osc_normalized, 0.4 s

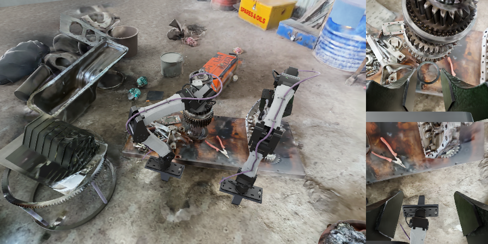R 280 -260 413, 47 -2 -88, -3 -100 0, 87. L 251 111 374, 82 23 -52, 34 -93 13, 40. Camera -552 -68 1095, 67 21 -72, 31 -95 1

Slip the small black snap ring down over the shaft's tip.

[0.000, 0.000, 0.000, 0.000, 0.000, 0.000, -1.00, 0.120, -0.024, 0.565, -0.002, -0.007, -0.268, 0.32]
